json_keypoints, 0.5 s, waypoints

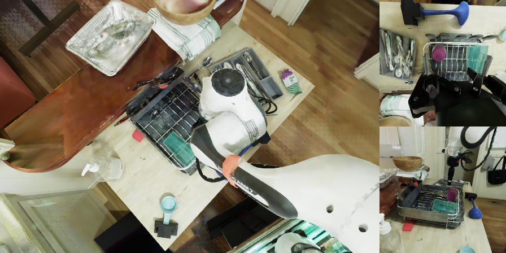R 595 65 213, 6 3 -100, -29 96 1, 84. Camera 442 217 915, 23 -13 -97, -49 -87 0
{"arm": {"points": [587.4, 61.7, 332.3, 609.9, 15.0, 212.1, 579.9, 114.9, 213.0]}}

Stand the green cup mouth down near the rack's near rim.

{"arm": {"points": [653.5, 166.8, 341.7, 642.5, 108.9, 225.0, 610.2, 207.8, 225.3]}}
